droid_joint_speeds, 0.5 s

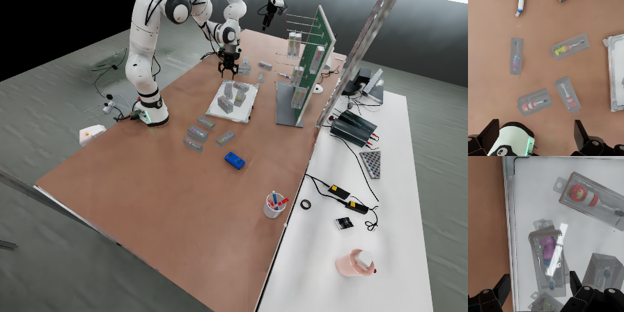R joints 39 25 30 -112 -24 120 -25, 248 -31 130, 6 -23 -97, 95 32 -1, 76. L joints -4 -30 -14 -138 -9 99 -14, 328 398 346, -17 -1 -99, 2 -100 0, 89. Camera 851 -1152 876, -24 55 -80, 88 47 6

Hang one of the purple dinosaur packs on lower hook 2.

[-0.01, 0.00, 0.01, 0.00, 0.00, 0.00, -0.01, 0.16, 0.00, 0.00, 0.00, 0.00, 0.00, 0.00, 0.00, 0.00]
